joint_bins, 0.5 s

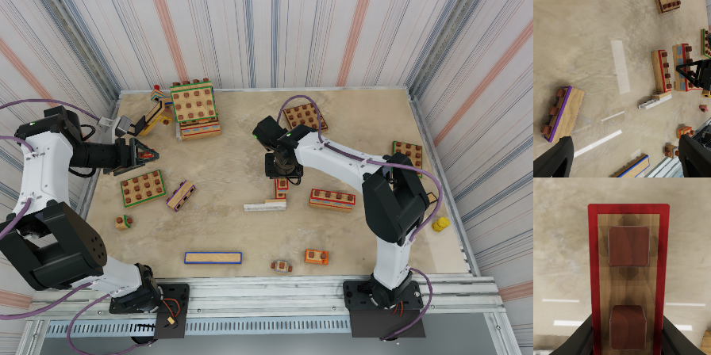R joints 42 111 86 -51 10 39, 337 -50 85, 30 3 -95, 1 -100 -3, 31. L joints 22 88 78 -76 48 22, 302 295 217, 33 -66 -67, -15 -74 65, 69. Camera -113 -6 845, 49 0 -87, -2 -100 -1

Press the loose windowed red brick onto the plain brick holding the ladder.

128 132 127 134 127 128 0 128 128 128 128 128 128 196
